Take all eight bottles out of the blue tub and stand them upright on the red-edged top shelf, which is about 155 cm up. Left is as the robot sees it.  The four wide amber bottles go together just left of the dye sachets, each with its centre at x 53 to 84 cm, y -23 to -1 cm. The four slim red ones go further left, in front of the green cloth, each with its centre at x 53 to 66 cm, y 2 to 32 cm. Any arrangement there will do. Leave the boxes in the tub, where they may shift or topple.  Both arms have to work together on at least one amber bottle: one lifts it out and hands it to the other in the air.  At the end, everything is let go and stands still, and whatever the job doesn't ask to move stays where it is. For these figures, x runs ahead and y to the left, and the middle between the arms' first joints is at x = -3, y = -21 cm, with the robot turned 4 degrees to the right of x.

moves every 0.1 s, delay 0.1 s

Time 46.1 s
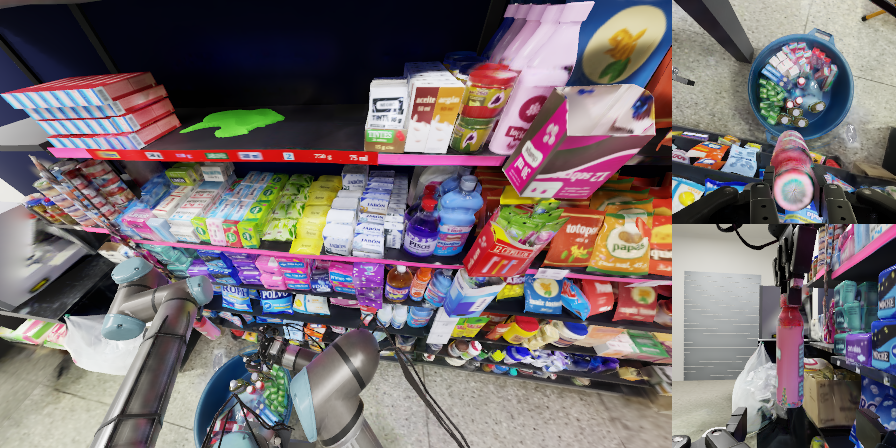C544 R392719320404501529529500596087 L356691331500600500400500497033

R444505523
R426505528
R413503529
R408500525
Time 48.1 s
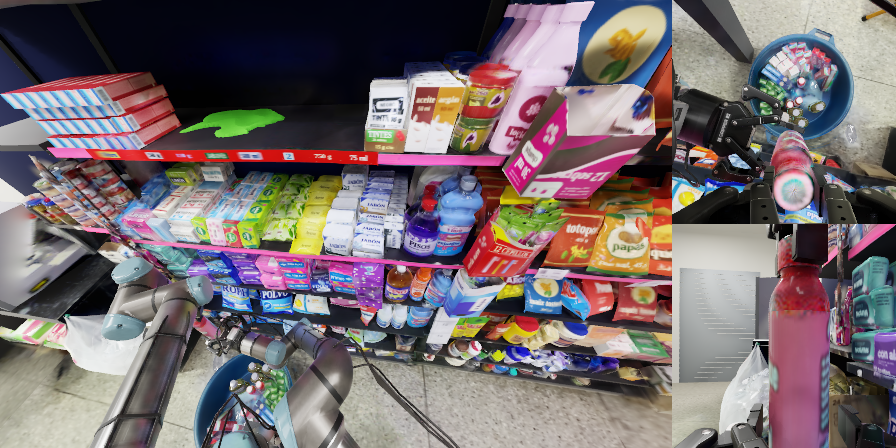C544 R352720332404501529529500596048 L356691331500600500400500497033

R500498500500500500460
R500497500500500501460
R500497501500500501460 L500500500502499500525
R500497500500500501460 L500500501504499500525
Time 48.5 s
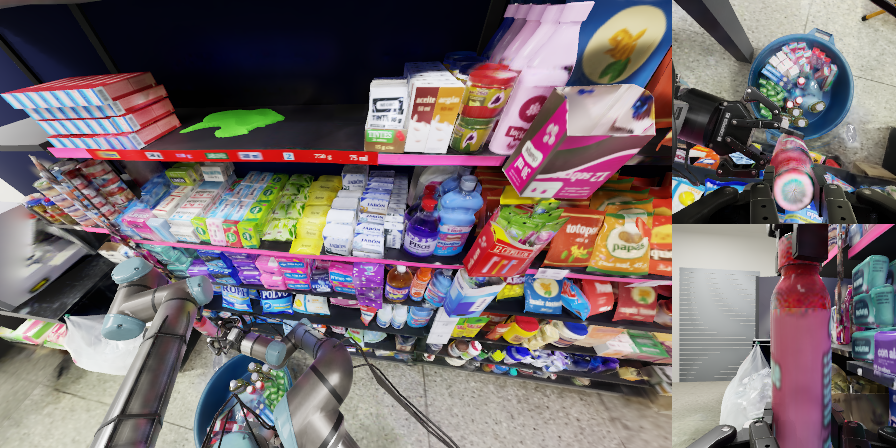C544 R352720331404501529529500596044 L356691331500600500400500497033

R500497500500500501460 L500500502512499500525
R500498500 L500500502520499501525
L500500503526500501524
L500499503530500501508
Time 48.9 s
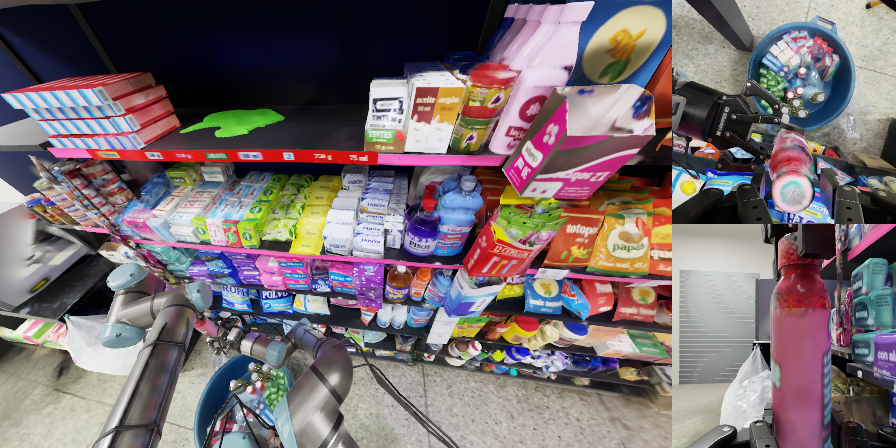C544 R352719331404500529529500596044 L356691331500599511400500496058

L500499503532500501500
R500502500 L500499503533500501500
R500502500 L500499503534500502500
R500502500 L500498503534501502500
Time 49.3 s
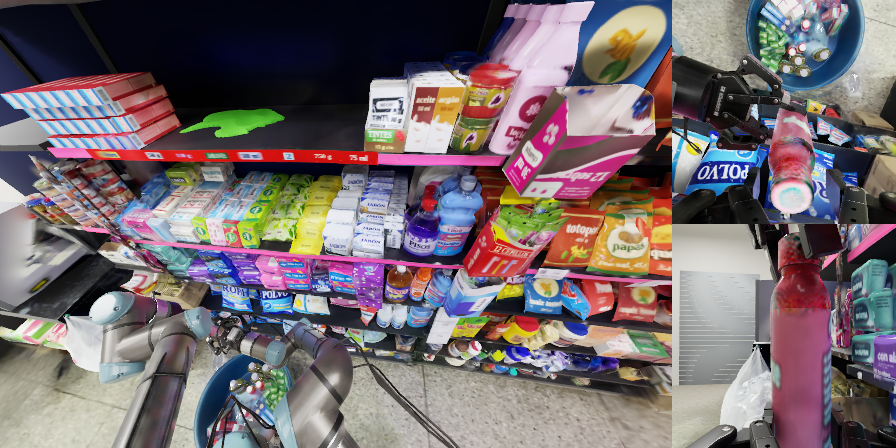C544 R352719331404500529529500596044 L356691332499593538400500496058

R500502500 L500498503534501502500
R500502500 L501497503534501502500
L501497502534500502500
L501497502535500502500
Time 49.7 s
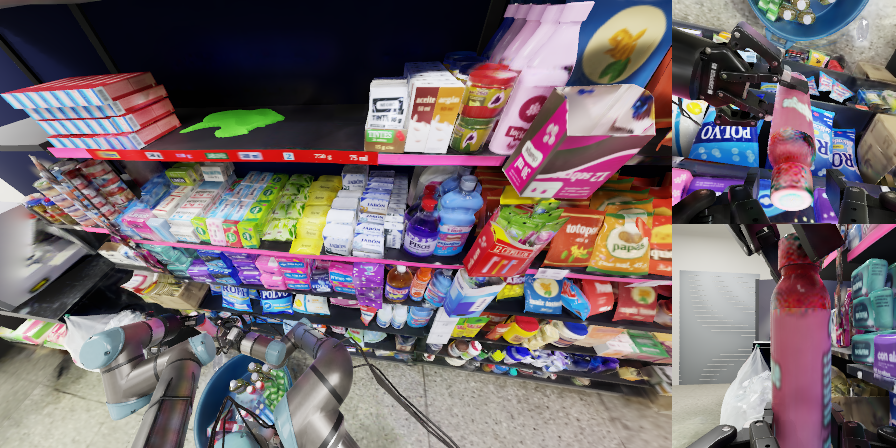C544 R352719332404500529529500596044 L356690333498578563400500496058

L501498501534500501500
L501497501534500501500
L501497500534500501500
L501497500534500501500
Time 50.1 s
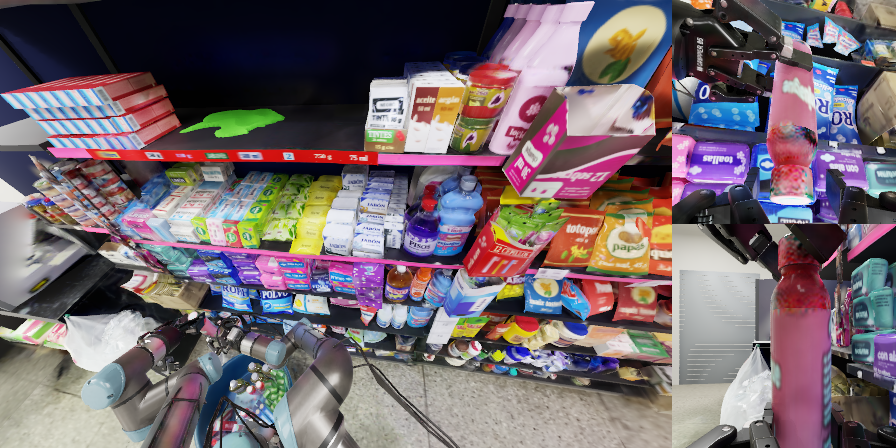C544 R352719331404500529529500596044 L356690334497557582400500496058

L502497499534500502500
L502497499534501502500
L502498499534501502500
L502498499534501502500
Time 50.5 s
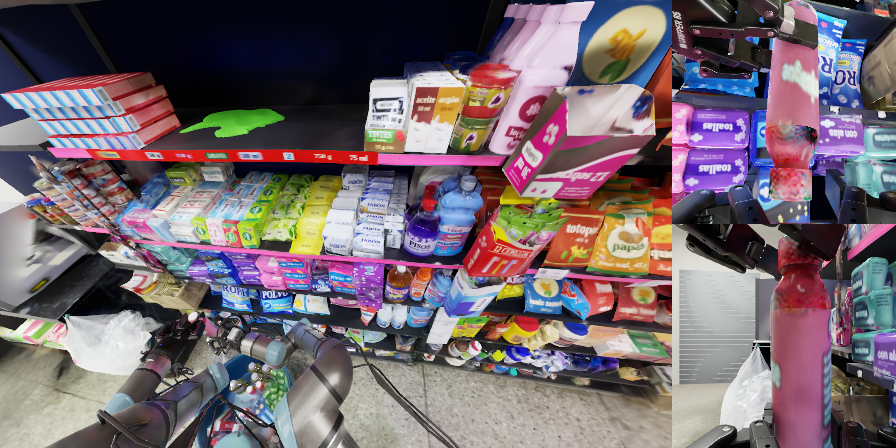C544 R352719331404500529529500596044 L355688335496531595400500496058

L502500499527501501460
L502500500519500501460
L502501500511500500460
L501501500505500500490
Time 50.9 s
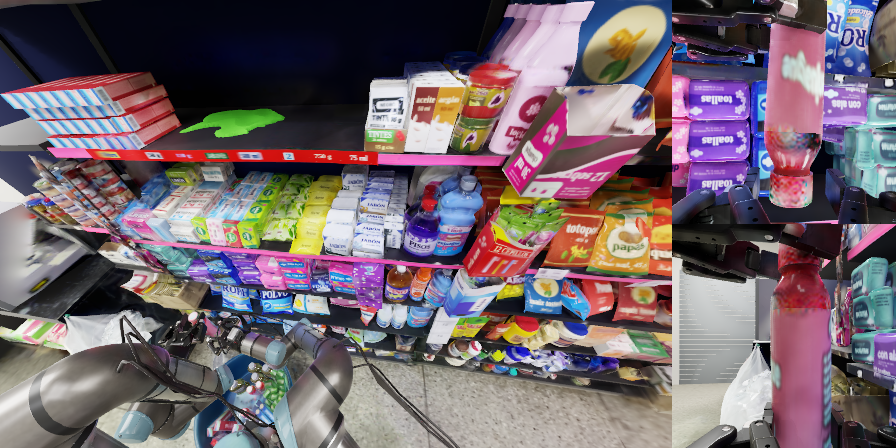C544 R352719331404500529529500596044 L356688335496511599400500496048

L501501500502500500460
L500501501501500500466
L500501501500500500467
L500501501500500500467
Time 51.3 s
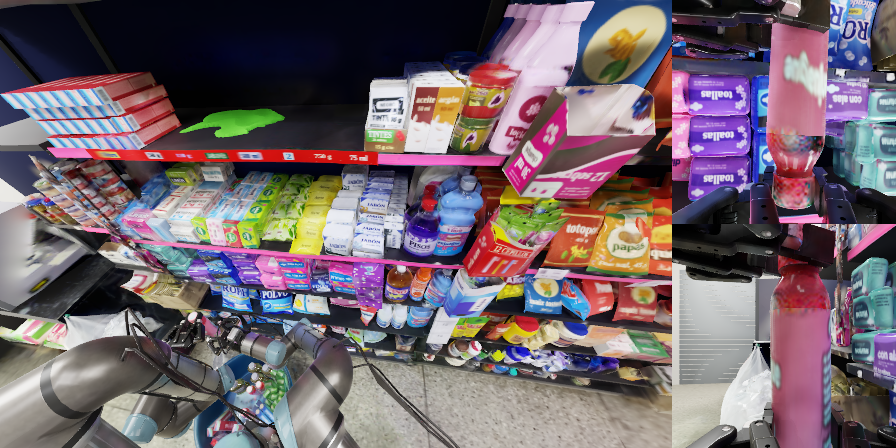C544 R352719331404500529529500596044 L356688335496509600400500496034

R500499500500500500540
R500498500500500500540
R500498500500500500540
R500498500500500500540
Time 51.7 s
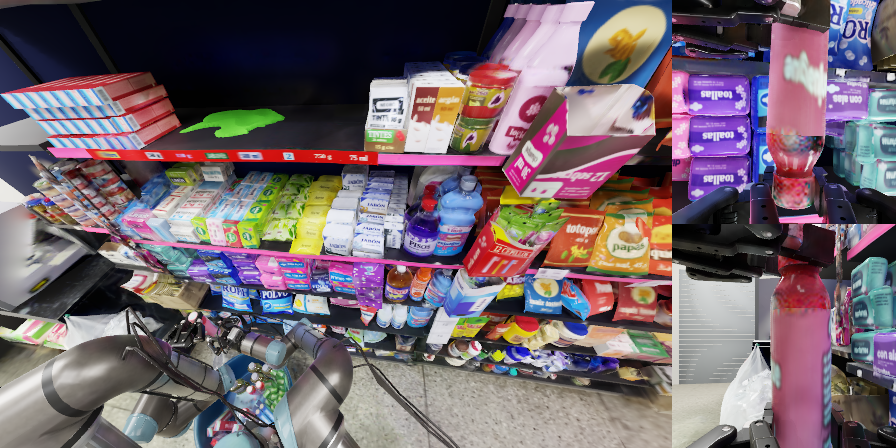C544 R352720332404500529529500596044 L356688335496509600400500496034

R500498500500500500540
R500498500500500500528
R500499500500500500512
hold
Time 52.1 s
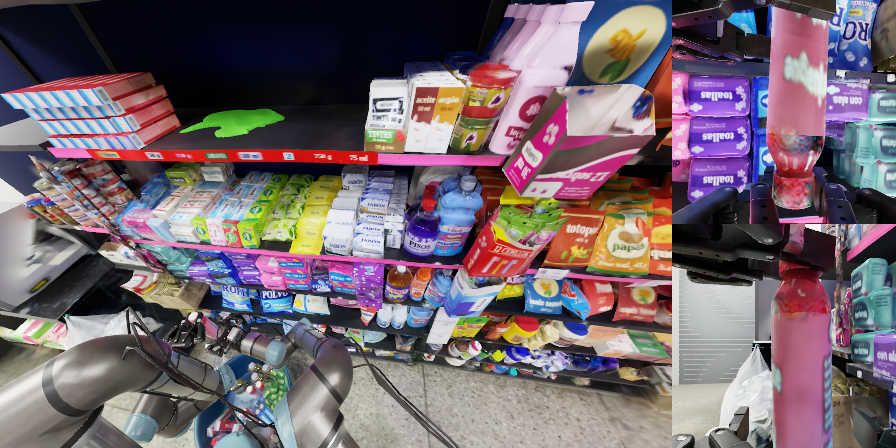C544 R352719332404500529529500596084 L356688335496509600400500496034

hold
hold
hold
R505502500
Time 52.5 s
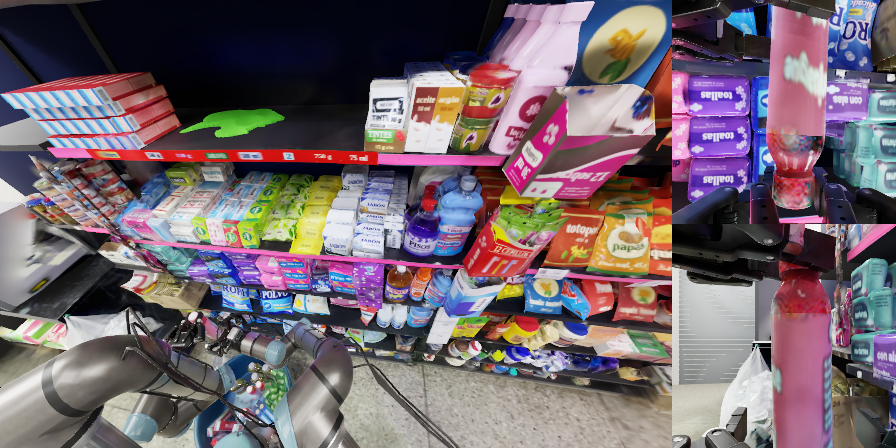C544 R352719332404500529529500596087 L356688335496509600400500496034

R520503498
R541505495
R565505490
R584504483
R597502475
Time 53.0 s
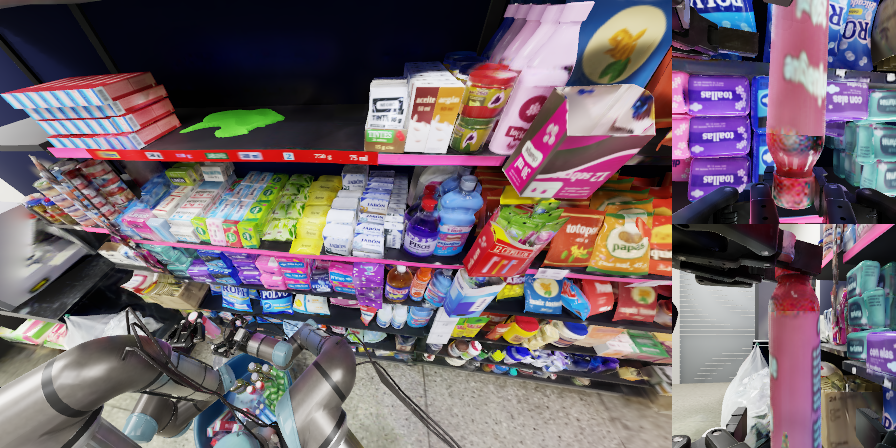C544 R362720330404500529529500596087 L356688335496509600400500496034

R600498469
R592495466
R573494470
R549495479
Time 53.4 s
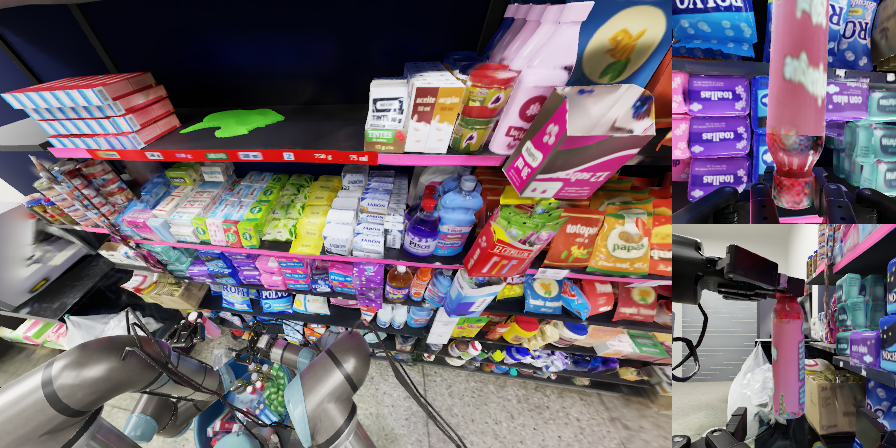C544 R385720323404500529529500596087 L356688335496509600400500496033

R529497487
R515498493
R507499497
R503499499
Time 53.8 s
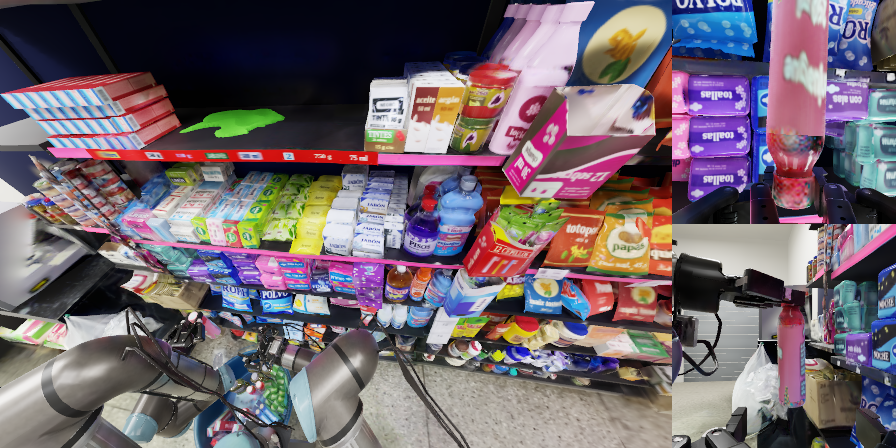C544 R392719320404500529529500596087 L356688335496509600400500496033

hold
hold
hold
hold
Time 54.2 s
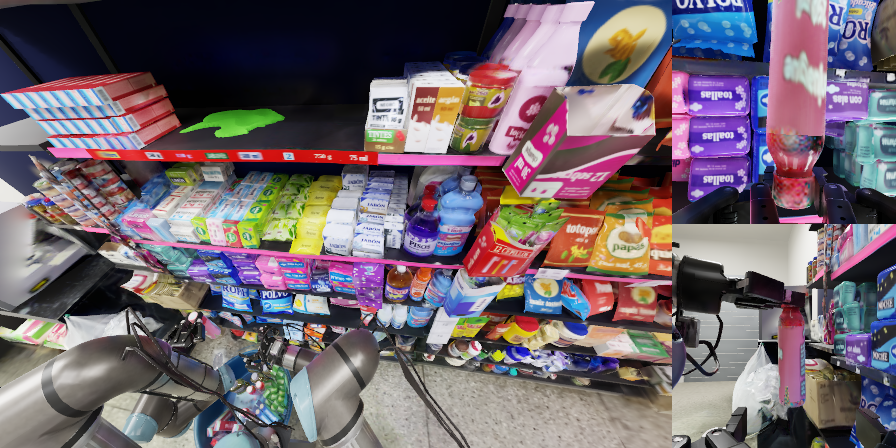C544 R393719320404500529529500596087 L356688335496509600400500496033

L499500501
L497498504
L493496509
L488492516
L483486522
L479480529
